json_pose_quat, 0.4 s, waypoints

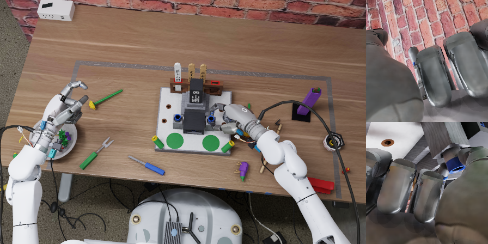R 528 -61 102, -2 72 -70, -100 -1 1, 19, tips -22 -149 237, -20 -176 238, -2 -142 143, 18 -144 136, 36 -150 126. L 482 332 321, 37 -91 17, 89 29 -35, 34, tips -48 141 232, -46 183 232, -14 143 136, 7 145 130, 26 151 122. Camera -9 -10 1352, 38 4 -92, 10 -100 0
{"right": {"position": [0.528, -0.061, 0.102], "rotation": [0.269, -0.655, 0.648, 0.280], "gripper": 0.019, "thumb": [-0.022, -0.149, 0.237], "index": [-0.020, -0.176, 0.238], "middle": [-0.002, -0.142, 0.143], "ring": [0.018, -0.144, 0.136], "little": [0.036, -0.150, 0.126]}, "left": {"position": [0.482, 0.332, 0.321], "rotation": [0.547, 0.258, 0.588, -0.537], "gripper": 0.034, "thumb": [-0.048, 0.141, 0.232], "index": [-0.046, 0.183, 0.232], "middle": [-0.014, 0.143, 0.136], "ring": [0.007, 0.145, 0.130], "little": [0.026, 0.151, 0.122]}}

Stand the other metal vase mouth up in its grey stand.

{"right": {"position": [0.528, -0.061, 0.098], "rotation": [0.269, -0.655, 0.649, 0.280], "gripper": 0.011, "thumb": [-0.023, -0.149, 0.237]}, "left": {"rotation": [0.547, 0.259, 0.588, -0.537], "gripper": 0.036, "thumb": [-0.047, 0.142, 0.232], "index": [-0.046, 0.182, 0.232], "little": [0.026, 0.152, 0.122]}}
